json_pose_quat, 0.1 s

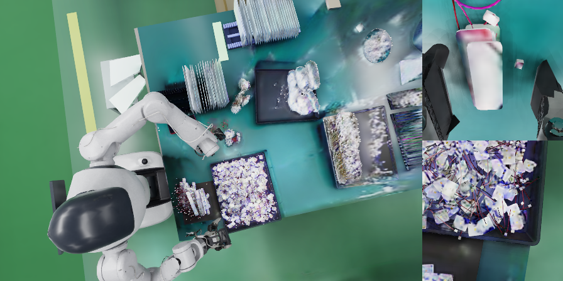R 453 -238 212, 79 13 -61, 16 -99 0, 121. L 441 183 12, -1 1 -100, 48 -88 -1, 50. Camera 440 71 1373, 2 12 -99, 98 -19 0
{"right": {"position": [0.453, -0.238, 0.212], "rotation": [0.037, -0.893, -0.074, -0.443], "gripper": 0.121}, "left": {"position": [0.441, 0.183, 0.012], "rotation": [0.004, -0.968, -0.249, 0.002], "gripper": 0.050}}

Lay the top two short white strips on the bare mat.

{"left": {"position": [0.441, 0.187, 0.011], "rotation": [0.009, -0.969, -0.248, 0.000]}}
